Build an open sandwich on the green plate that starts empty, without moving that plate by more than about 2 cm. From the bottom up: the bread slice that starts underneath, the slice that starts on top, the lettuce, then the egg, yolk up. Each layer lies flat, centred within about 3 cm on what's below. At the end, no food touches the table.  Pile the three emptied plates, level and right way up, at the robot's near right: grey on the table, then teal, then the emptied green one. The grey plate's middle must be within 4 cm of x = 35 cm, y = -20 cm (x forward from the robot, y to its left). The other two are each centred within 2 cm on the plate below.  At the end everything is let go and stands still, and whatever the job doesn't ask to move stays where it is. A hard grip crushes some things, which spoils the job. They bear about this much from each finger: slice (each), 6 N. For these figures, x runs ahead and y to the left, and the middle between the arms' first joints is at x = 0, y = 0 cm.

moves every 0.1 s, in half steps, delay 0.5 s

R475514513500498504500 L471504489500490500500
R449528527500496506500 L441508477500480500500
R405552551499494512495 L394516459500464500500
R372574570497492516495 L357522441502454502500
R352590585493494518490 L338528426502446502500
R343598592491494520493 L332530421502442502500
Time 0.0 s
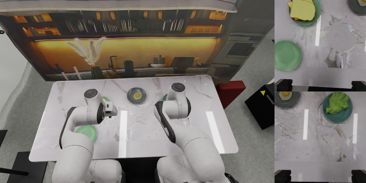C557 R550731360502600500600498507079e556645245 L439734350502600498600498508078e446646237

R343602598491494520495 L334530424504442504500
R343604602491494520500 L335532428504442504500
R343604602491494520490 L335532430502442504500
R341604602491492520490 L335536432500440504500
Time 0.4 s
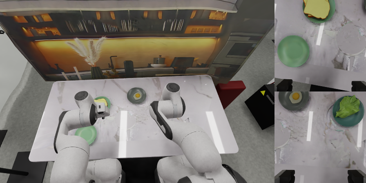C557 R533738367494600502599506513063e555642258 L418736343503600497595498531078e449646236

R341604604491490520490 L331538435498440502500
R341604604493488522500 L327536437496440502500
R341606604493488522490 L325536441494442502500
R339606604493490522493 L323536443494444502500
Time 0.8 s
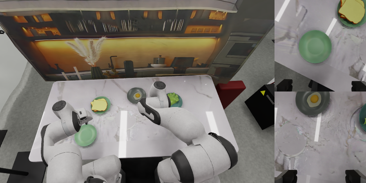C557 R513749377485599499598515515057e551640278 L396738334502600501584498554078e453646237

R339608604493490522490 L348534454492452502500
R337608604495490524500 L374532464492460502500
R335608604495490524495 L419526482494474502500
R335608604495490524495 L454518496496484500500
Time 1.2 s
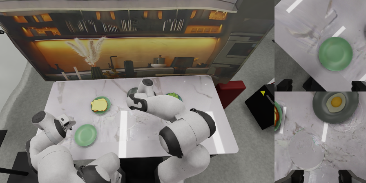C557 R489762390476597494595525520039e541646304 L369742322501600503562497578078e450643247

R337606602495490524491 L478512503498492500500
R339604600495490524493 L488508505
R361590587493490522493 L492506504
R384578574493490518505 L494506504
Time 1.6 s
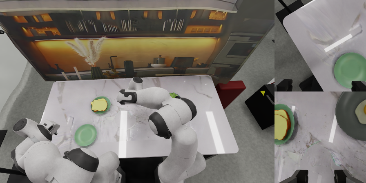C557 R467774402467594490591534523027e532659324 L353745316500600501547499588078e443640256

R423554552493492514500 L496506504
R454534536496494510500 L496506502
R475518523496496506500 L496504500
R485510513498496504500 L498502500
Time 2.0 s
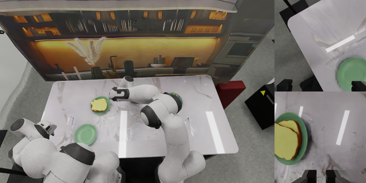C557 R448785412460591488587541526017e525674336 L351746316500600500546500589078e440640259

R490506505
R492508502
R494510500
R496510500
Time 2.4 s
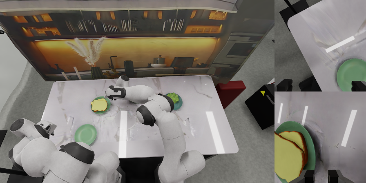C557 R440791418456589486585546526017e521685342 L350747316500600500545500589078e440640260

R498508500
hold
hold
R502496500
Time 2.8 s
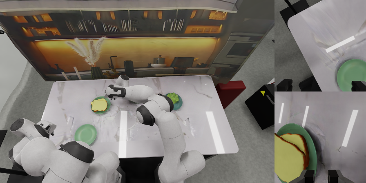C557 R439791419456588485584547527017e521687342 L350747316500600500545500589078e440640260

R502496500
R502496500
R502496498
R502498498
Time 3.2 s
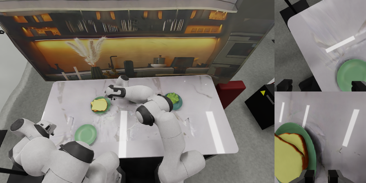C557 R438792419455588485584547528017e520688343 L350747316500600500545500589078e440640260

R504498498
R504498498
R504498498
R502498498
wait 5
R490514494
R479530489
R469544486
R461554488
R460556494
R460550502
R461546510506504500500
R463542512506506500500
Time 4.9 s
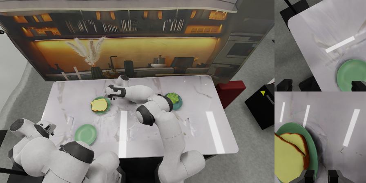C557 R437793418455588483583548528017e520689343 L350746316500600500545500589078e440640260

R469534516506506500500
R475526517506506500500
R481520519506506500500
R485516519506506498500
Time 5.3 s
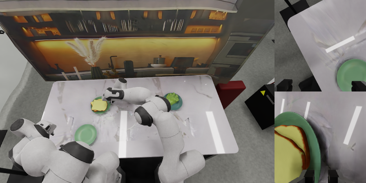C557 R433799414456588481583548528017e518692343 L350747316500600500545500589078e440640260

R485514517506506498500
R485514515506506498495
R487514513504506498495
R492512508504506498500
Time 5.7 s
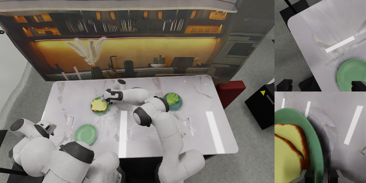C557 R432801414456588481583548529017e516695344 L350747316500600500545500589078e440640260

R496510506
R500506502
R504504500
R504504500
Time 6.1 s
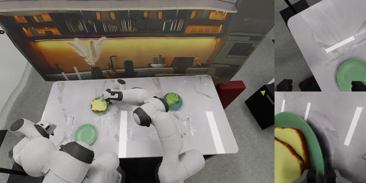C557 R430802415455588483583548528009e516696344 L350747316500600500545500589078e440640260

R504504498
R504502498
R504502498
hold
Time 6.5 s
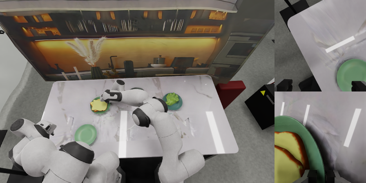C557 R429803416455588485584547527011e515698344 L350747316500600500545500589078e440640260

hold
R502482498496498508495
R500462498493498516495
R498448496489498529495
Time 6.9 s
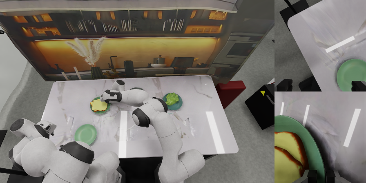C557 R429803416455588485584547527011e515698344 L350747316500600500545500589078e440640260

R498438494486498541495
R500428492483496551495
R501420488481496555495
R499410486483494551495
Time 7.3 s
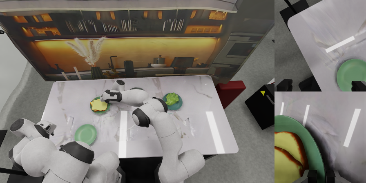C557 R429802416454587485583549526009e517698345 L350747316500600500545500589078e440640260

R497404484486494547500
R495422482490492534500
R493438478493492524500
R493454476495492516500
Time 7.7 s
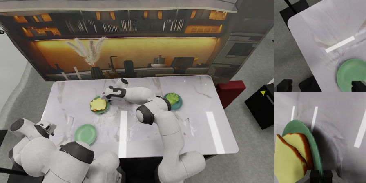C557 R428796417439577481574564522005e522697347 L350747316500600500545500589078e440640260

R491460474495492514505
R493462476497492512500
R495462480497492512500
R501466484498494510500
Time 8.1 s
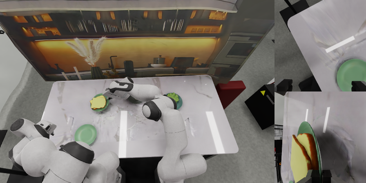C557 R429789418428566478564575518003e529696350 L350747316500600500545500589078e440640260

R504472490500494506500
R506482494
R504494496
hold
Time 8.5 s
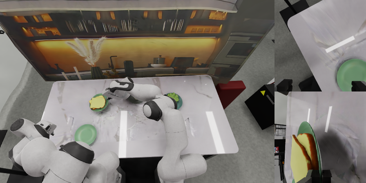C557 R427787417427564476561577518003e530695350 L350747316500600500545500589078e440640260

R498506498
R498506500
R498504502
R498502504
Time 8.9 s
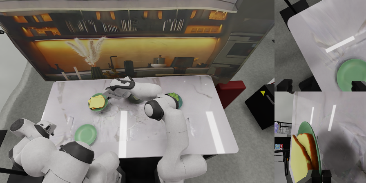C557 R428783416425561474558579519003e531693349 L350747316500600500545500589078e440640260

R498502506
R498502506
R498502506
R498502506
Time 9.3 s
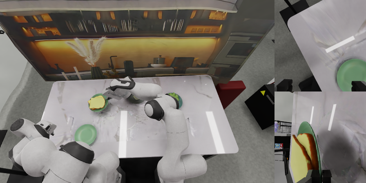C557 R428783415426561474558579519003e531693349 L350747316500600500545500589078e440640260

R498502506
R485504477502492498500
R473506449504480496500
R455508406506464494500
R444510371506450492500
R441510351508444490500
R444506343510440491500
R450504345512440491500
R454502347512440491500
R466502374515448489500
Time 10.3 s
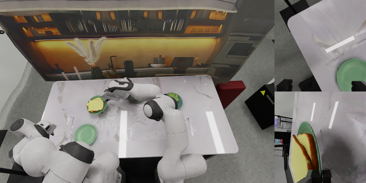C557 R422784406429562466555579528003e528692348 L350747316500600500545500589078e440640260

R475502397517458489500
R491504431521472487500
R504504456523484485500
R511500475527492481500
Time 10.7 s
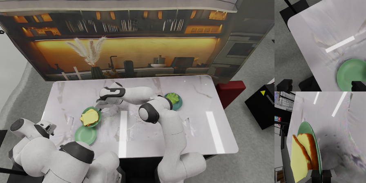C557 R411786383443565451546576546003e521691345 L350747316500600500545500589078e440640260

R511498483531498480500
R509486482535500478500
R505474478537502476500
R501458472541502472500
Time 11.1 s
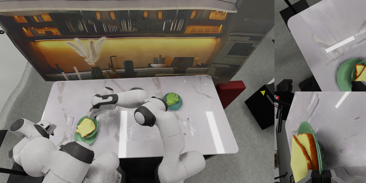C557 R405786369453570446540571558003e516689340 L350747316500600500545500589078e440640260

R502446468546504470500
R500440464550504470500
R498438462551504473500
R498440458551504473500
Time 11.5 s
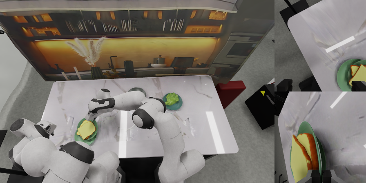C557 R405786367459580455542560568003e512684335 L350747316500600500545500589078e440640260

R498444458551506475500
R498450460547506476500
R498456462545506478500
R503470476533506486500
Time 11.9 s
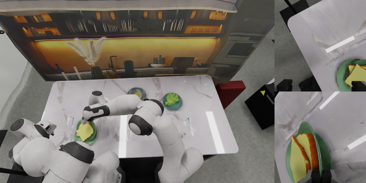C557 R401777362471593475548536580003e507674324 L350747316500600500545500589078e440640260

R510484491520506491500
R516494503512506497500
R517500513508506496500
R515500511508506498500
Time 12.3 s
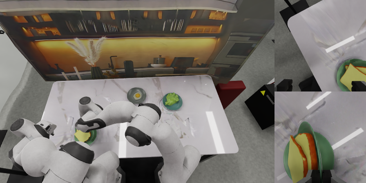C557 R399771355481598494551515585003e504668314 L350747316500600500545500589078e440640260

R512498507508504498500
R508496500506504500500
R504496496
R502496496
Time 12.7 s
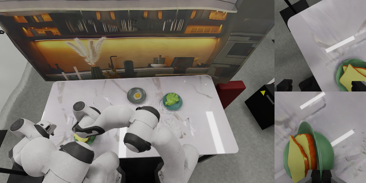C557 R399769353484599500552509585003e503666309 L350747316500600500545500589078e440640260

hold
hold
hold
hold
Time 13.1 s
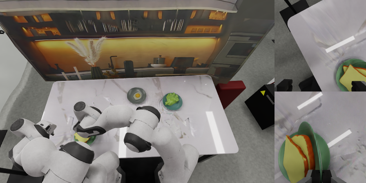C557 R400769354485599503553506584003e504666309 L350747316500600500545500589078e440640260

hold
hold
hold
hold
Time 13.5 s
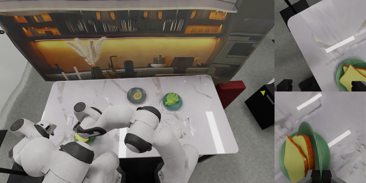C557 R400768354484599503554506584003e504665309 L350747316500600500545500589078e440640260

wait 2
R494502496496498502500
R492504492490498503500
R491506488486498505500
R489506485482498507500
R489508485482498509500
R491510488480498509500
R492510492484496507500
R492508494488496507500
R503498514496496504500
R510488533500496500500
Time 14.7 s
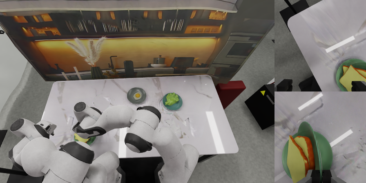C557 R399768352483598500554510583003e505665309 L350747316500600500545500589078e440640260

R520480549506496498500
R527472561510496495500
R531466568512496493500
R533464566512496491500
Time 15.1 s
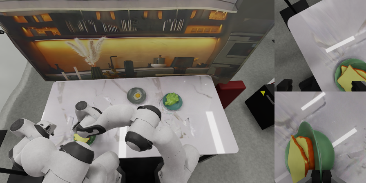C557 R399769352481598496554514583003e505665310 L350747316500600500545500589078e440640260

R535476566510496491500
R537490568506496490500
R539500570504496490500
R538504574502494492500
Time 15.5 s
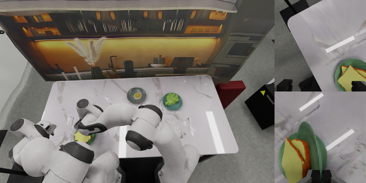C557 R403767359482598501555509583003e506665311 L350747316500600500545500589078e440640260

R538490576500494494500
R536478576498494494500
R549464567492494498500
R561454557486492499500
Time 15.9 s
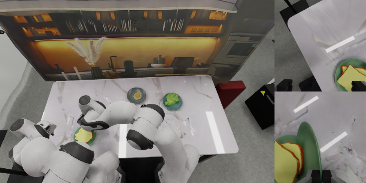C557 R407765369484598508555503583003e508664311 L350747316500600500545500589078e440640260

R599450521470488504500
R631446489455486510500
R664452460445484515500
R685460443441482517500
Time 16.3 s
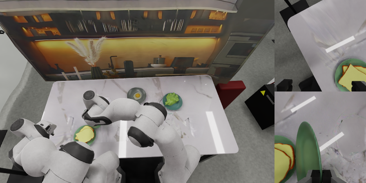C557 R415763381485598509555500583003e512662314 L350747316500600500545500589078e440640260

R692484433441482519500
R690504429441482521500
R666550432445484519500
R643584437451484520500
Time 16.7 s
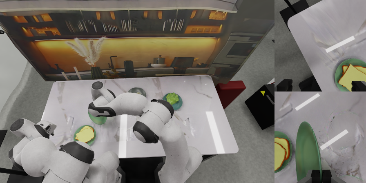C557 R429758384482598494552515584003e520659316 L350747316500600500545500589078e440640260

R615614444457486520500
R595632449459488520500
R566628465467490516500
R543618480475492515500
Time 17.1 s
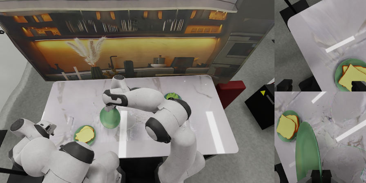C557 R461761377476590464545543578003e533652315 L350747316500600500545500589078e440640260

R518600499489494511500
R499586512502496508500
R491574520512496503500
R489568521518496499500
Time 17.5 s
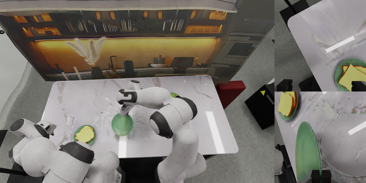C557 R477777371475583450541556572003e537655320 L350747316500600500545500589078e440640260

R489562519522494495500
R489560513522494493500
R492546506516496495505
R492532502508498496500
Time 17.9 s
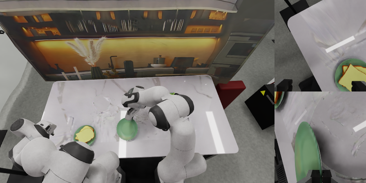C557 R481792371475582449540557572004e536661328 L350747316500600500545500589078e440640260

R494522500
R496516500500498500505
R496516500
R496516500
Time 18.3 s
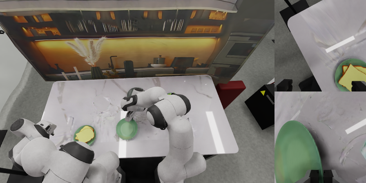C557 R480798373479588457541548578007e534663330 L350747316500600500545500589078e440640260

R496514500
R496512500
R496508502
R494504504
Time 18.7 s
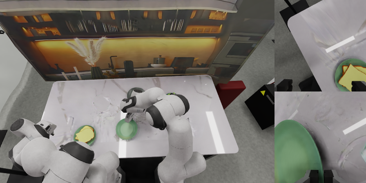C557 R480799373479588458541547578007e533663330 L350747316500600500545500589078e440640260

R494500504
R494498504
R496498504
R498498502
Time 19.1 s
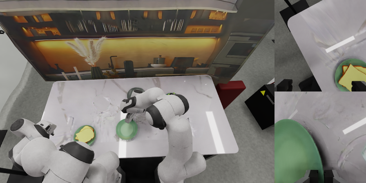C557 R481801373479588458541547578008e533664331 L350747316500600500545500589078e440640260

hold
hold
hold
R500498500500500500509
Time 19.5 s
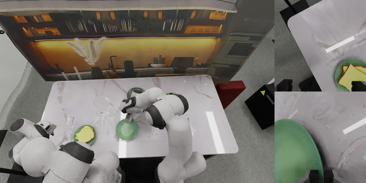C557 R480801373479588458540547579008e532664331 L350747316500600500545500589078e440640260

hold
R500496500500500500514
R500496500500500500506
R500496500500500500510
R500494500
R507470514500500500507
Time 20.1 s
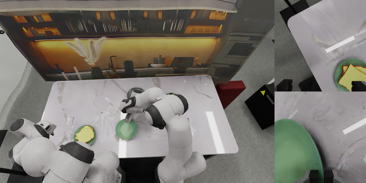C557 R480801373479588458540547579008e532665331 L350747316500600500545500589078e440640260

R515448527
R530414538498504500500
R544384542498506500500
R588390540498524498500
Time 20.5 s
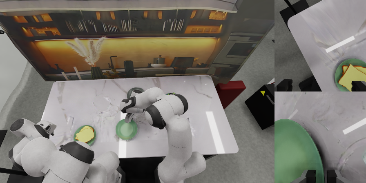C557 R480801373479588458540547579020e532664331 L350747316500600500545500589078e440640260

R622404534498542498500
R661436524496558498500
R684462513494570500500
R692476508494576500500
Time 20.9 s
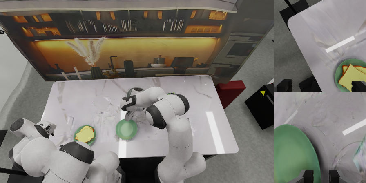C557 R481795378478588458540547579020e535662330 L350747316500600500545500589078e440640260

R690482509496580500500
R684484513500582500500
R677484517500582498500
R675482517500582498500
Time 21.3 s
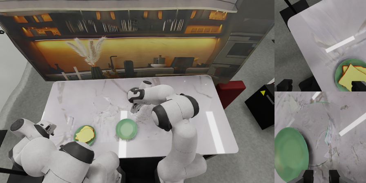C557 R504785388468588465560547565020e544656325 L350747316500600500545500589078e440640260

R673482519500582500500
R673482523502582500500
R673484525502582500500
R673484527502582500500
